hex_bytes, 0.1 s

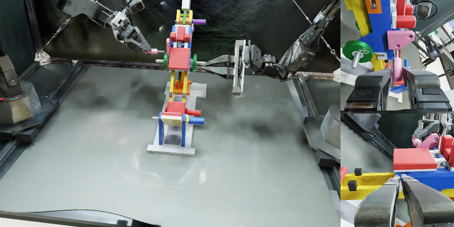R 99 411 844, -99 0 11, 8 -71 70, 0. L -64 385 903, 80 36 -48, -10 -70 -70, 13. Camera 587, 0 56 83, 100 0 0

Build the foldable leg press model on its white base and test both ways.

800800800800800800FFF8087FD802800800800FFF
